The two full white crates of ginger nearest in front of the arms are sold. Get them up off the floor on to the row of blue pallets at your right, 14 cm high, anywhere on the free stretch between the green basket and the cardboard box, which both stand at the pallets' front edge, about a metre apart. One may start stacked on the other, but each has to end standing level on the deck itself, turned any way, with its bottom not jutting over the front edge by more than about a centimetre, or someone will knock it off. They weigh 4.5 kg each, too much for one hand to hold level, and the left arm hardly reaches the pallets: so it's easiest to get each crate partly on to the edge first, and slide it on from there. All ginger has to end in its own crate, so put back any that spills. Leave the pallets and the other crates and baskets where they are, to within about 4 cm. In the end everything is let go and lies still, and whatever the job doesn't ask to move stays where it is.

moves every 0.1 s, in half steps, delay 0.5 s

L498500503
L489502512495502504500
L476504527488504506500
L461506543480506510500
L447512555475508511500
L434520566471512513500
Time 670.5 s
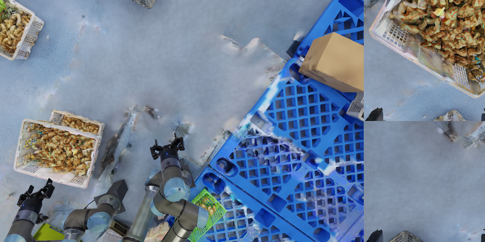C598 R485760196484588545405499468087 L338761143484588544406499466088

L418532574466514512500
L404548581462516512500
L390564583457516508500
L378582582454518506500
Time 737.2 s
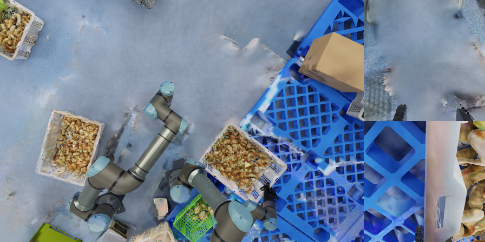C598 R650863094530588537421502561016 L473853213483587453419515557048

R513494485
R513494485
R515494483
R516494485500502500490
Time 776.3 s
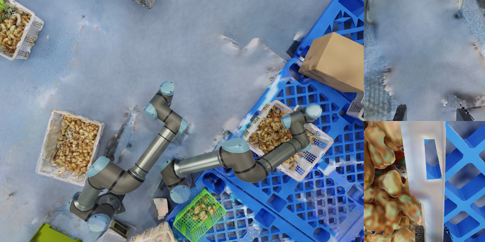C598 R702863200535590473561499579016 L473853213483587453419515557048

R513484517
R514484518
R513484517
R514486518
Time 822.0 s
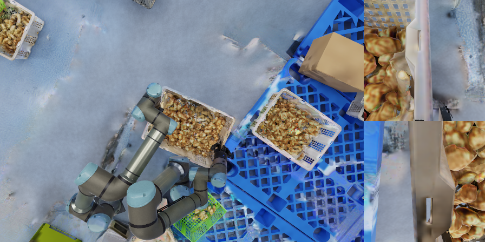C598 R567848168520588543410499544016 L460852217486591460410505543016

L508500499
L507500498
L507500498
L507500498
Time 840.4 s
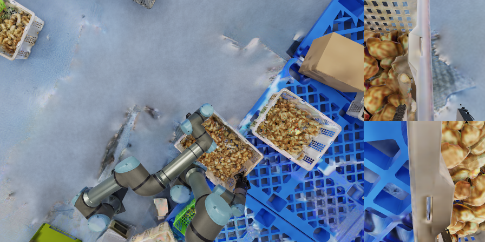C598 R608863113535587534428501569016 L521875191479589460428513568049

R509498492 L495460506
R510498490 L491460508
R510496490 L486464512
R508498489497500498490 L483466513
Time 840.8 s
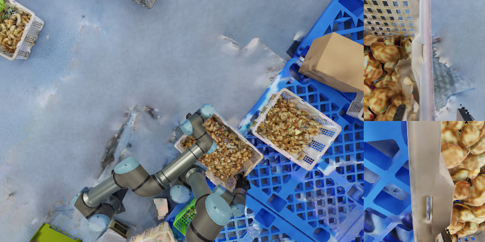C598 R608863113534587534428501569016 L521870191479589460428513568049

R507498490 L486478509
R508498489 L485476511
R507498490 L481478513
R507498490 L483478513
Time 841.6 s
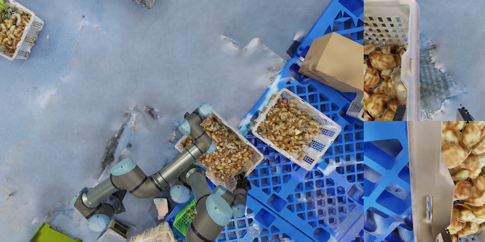C598 R609863112534587534428501569016 L517862193479589461428513568049

R507498490 L481482513
R508498489 L475480517
R511496488495500496490 L474480515
R512496487 L475482517
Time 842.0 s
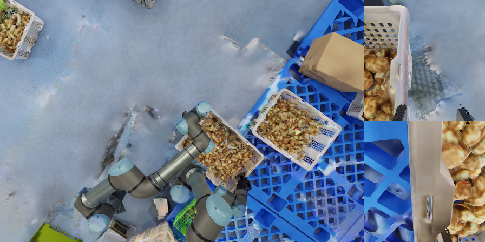C598 R609863111534588534428501569016 L514859195479590461428513568049

R512496487 L474484515
R508498489 L475486517
R509496487 L475486517
R509496487497500498490 L475486517
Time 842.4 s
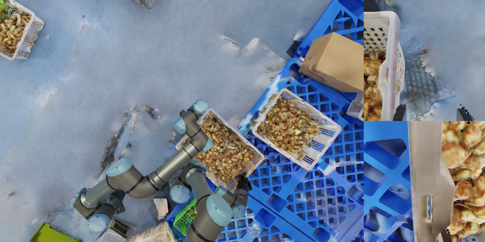C598 R610863111535588534428502569016 L511857197479590461428513568049

R511496488 L474486515
R511496488 L474486515
R511496488 L474488518
R511496488497500498490 L475488517
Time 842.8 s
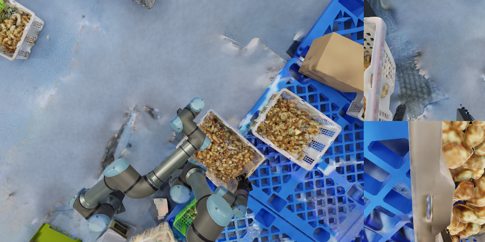C598 R611863110535588533428503569016 L506856200479589460428513568049

R510498490 L475490517
R511498488495500496490 L474490515
R512496487 L474490515
R511496488 L474490515
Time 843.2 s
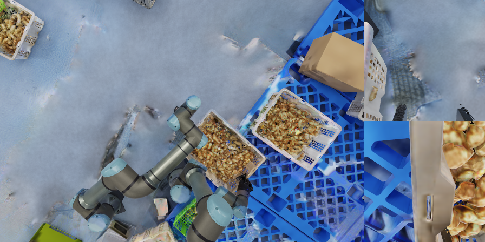C598 R612862109536588532427504569016 L502855202479590461428513568049

R508496489 L475490517
R511498488 L475492517
R511498488 L475490517
R512498487 L475492517
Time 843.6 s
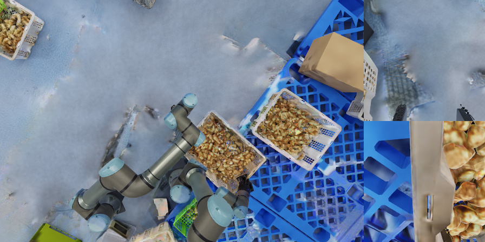C598 R612862108536588532427505569016 L497854205479589460428513568049

R511496488 L473492517
R512496487 L475492517
R509496487 L475492517
R509498487 L475490517
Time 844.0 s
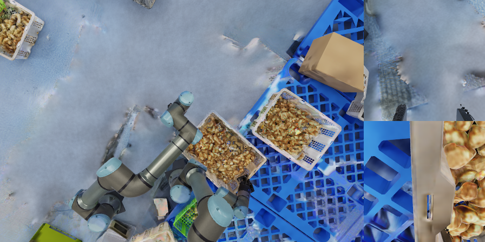C598 R613862108536588531427506568015 L493854207479589460428513568049

R509498487 L474490515
R511498488 L474492515
R511498488 L474492515
R511498488 L474492518
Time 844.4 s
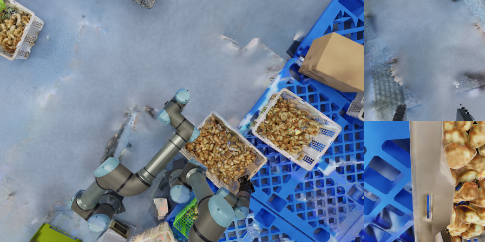C598 R614862107537588531427506568015 L488854210479589460428513568049

R511498488 L475492517
R512496487 L475492517
R509498487 L474492515
R509498487 L474492515
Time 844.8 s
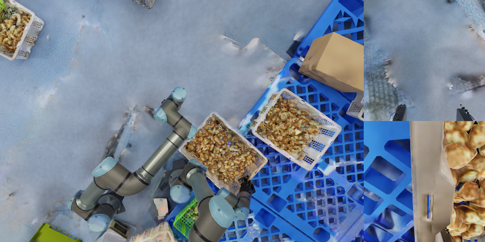C598 R615862106537588531427506568015 L484854213479589460428513568049

R509498487 L477492515
R510498490 L485494511
R510498490 L485494511
R507500490 L483494510
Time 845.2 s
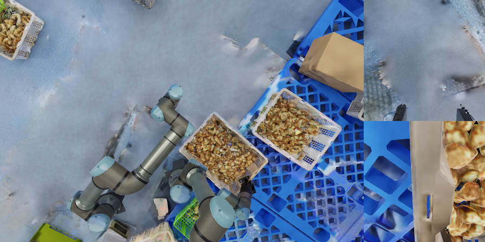C598 R616862105537588531427506568016 L480853215479589460428514568049

R508498489 L482494511
R508498489 L486494509
R510498490 L486494509
R509498492 L486496509
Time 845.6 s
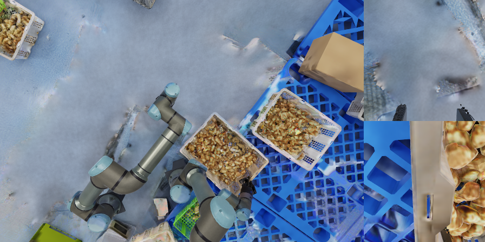C598 R617862105537588531427506568016 L476853217479590461428514568049

R509498492 L487496508
R507496490 L492496504
R507498490 L494496505
R507498490 L491496506
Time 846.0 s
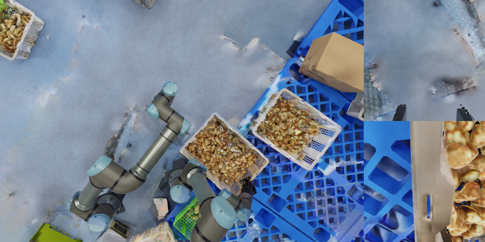C598 R617862104537588531427506568016 L473853219479590461428514568049

R507498490500500500490 L490494507
R507496490 L491498506
R507496490 L494496505
R509496492 L495496504
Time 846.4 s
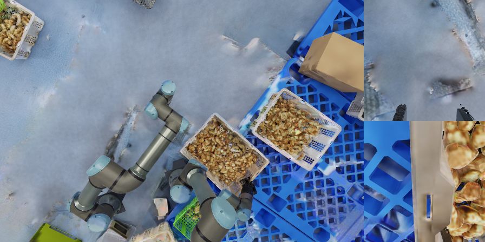C598 R618862104537588531427506568016 L472853220479590461428514568049

R509496492 L493498502
R509498492 L493498502
R507498490 L494498505
R507498490 L494496505
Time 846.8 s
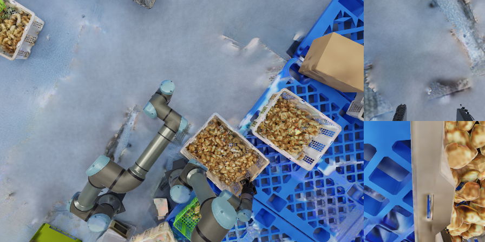C598 R618862104536588532427505568016 L470853221480590461428514568049

R507498490 L494496505
R506498492 L495498504
R509498492 L496498502
R510498490 L495498504
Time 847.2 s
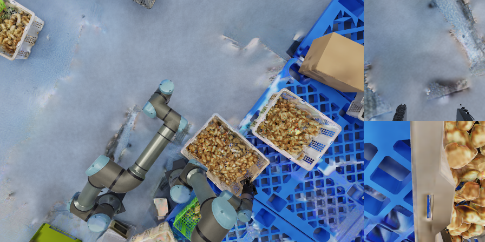C598 R618862103536588532427505568015 L469853221479590461428514568049

R511498488 L493498502
R510498490 L495498504
R510498490
R507498490
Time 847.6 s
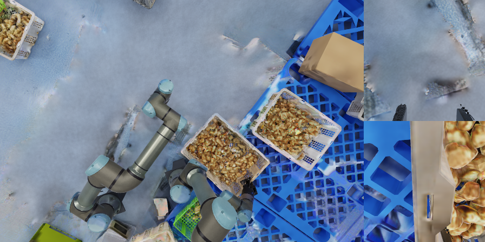C598 R618862103536588532427505568015 L469853222480590461428513568049

R507498490
R506498492
R506498492
R506498492
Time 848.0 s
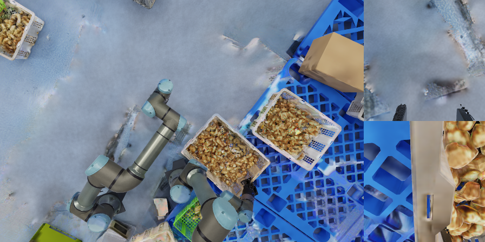C598 R619862103536588532427505568016 L468853222479590461428514568049

R506498492
R506498492
R505496494
R505496494
R506496492
R506498492
R507498490
R508498489
R511498488
R511498488
R511498488500500500490
R511498488
R512498487
R511498488
R511498488
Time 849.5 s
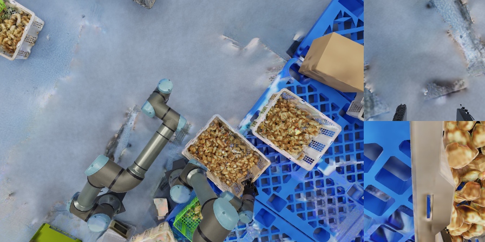C598 R620862102536588532427505568016 L468853222480590461428513568049

R511498488
R512498487
R512498487
R511498488
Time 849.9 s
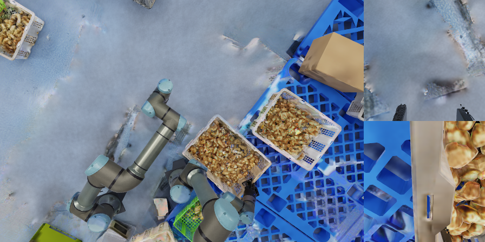C598 R621862101535588533427504568016 L468853222480590461428513568049

R511498488
R511498488500500500490
R512498487
R512498487
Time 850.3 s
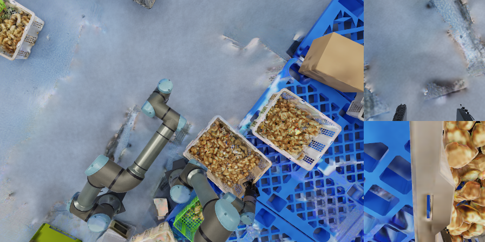C598 R623862100535588533427504568016 L468853222480590461428513568049

R511498488
R511498488
R511498488
R512498487
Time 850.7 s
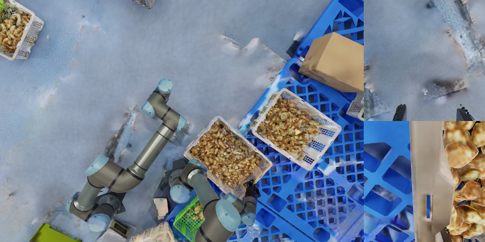C598 R624863099535588533427503568016 L468853222480590461428513568049

R512498487
R512498487
R512496487
R511496488
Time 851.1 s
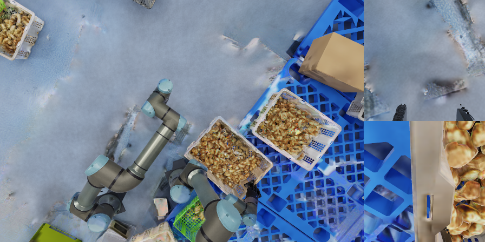C598 R625863098535587534427503568016 L468853222480590461428513568049

R512496487498498499490
R511498488
R512498487
R511498488
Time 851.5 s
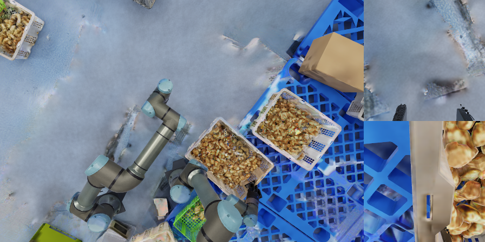C598 R626863097535587534427503568016 L468853222480590461428513568049

R512496487
R512496487
R512496487
R512498487
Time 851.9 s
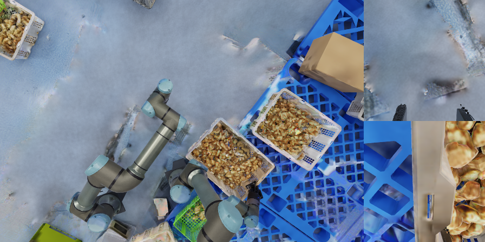C598 R627862096535587534426503567016 L468853222480590461428513568049

R512498487
R512496487
R512496487
R514496488
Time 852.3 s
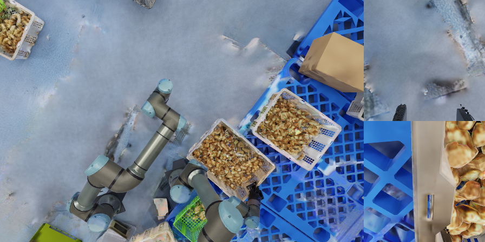C598 R628862095535587534426503567016 L468853222480590461428513568049

R514496488
R513496489
R511498488
R513498489
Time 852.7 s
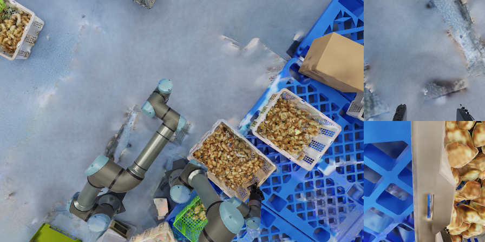C598 R630862094535587534426503567016 L468853222480590461428513568049

R514498488
R514496488
R512496487
R511496488
